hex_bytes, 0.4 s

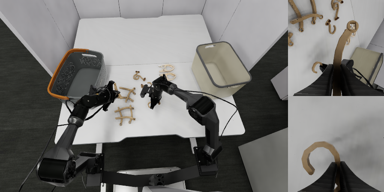R 67 913 454, -7 100 -1, 36 3 93, 6. L -143 738 419, 48 64 60, 30 -76 58, 10. Camera 993, 0 88 48, 100 0 0

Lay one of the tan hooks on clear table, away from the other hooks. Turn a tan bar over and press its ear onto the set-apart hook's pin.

7876B58568B5831490FFF6C58EA63D5677095F0FFF
